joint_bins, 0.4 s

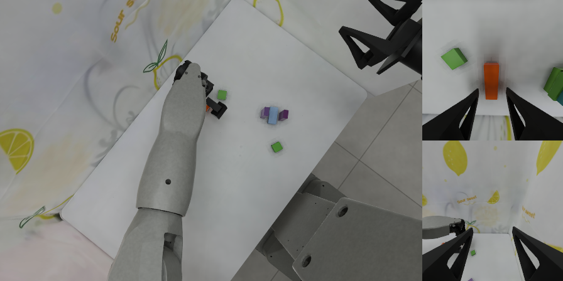R joints 37 -3 -29 154 -20 -35 12, 354 -328 437, 99 1 -11, 1 -100 0, 74. L joints 61 11 -94 -67 -34 -26 68, 559 -106 39, 0 -1 -100, -2 100 -1, 52. Camera 406 17 839, 4 -6 -100, -79 -61 0

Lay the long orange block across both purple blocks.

128 128 128 128 128 128 128 212 116 126 140 136 113 123 127 150
